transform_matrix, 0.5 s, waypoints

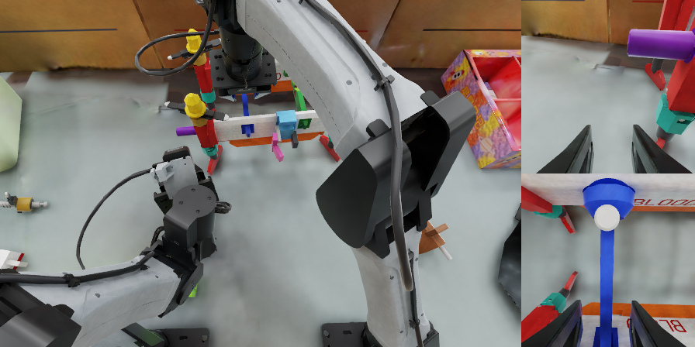R 431 28 177, 26 4 -96, 9 -100 -1, 39. L 322 157 91, 92 29 -27, 30 -95 -1, 33. Camera 80 6 553, 43 -1 -90, -3 -100 0
right matrix: 0.961 0.092 0.260 0.431 0.085 -0.996 0.038 0.028 0.263 -0.014 -0.965 0.177; gripper: 0.039
left matrix: 0.255 0.300 0.919 0.322 0.074 -0.954 0.291 0.157 0.964 -0.006 -0.265 0.091; gripper: 0.033

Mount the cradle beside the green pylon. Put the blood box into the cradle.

right matrix: 0.894 -0.314 0.318 0.378 -0.265 -0.946 -0.189 -0.089 0.360 0.084 -0.929 0.217; gripper: 0.040
left matrix: 0.254 0.731 0.633 0.285 0.274 -0.682 0.678 0.326 0.928 0.002 -0.374 0.072
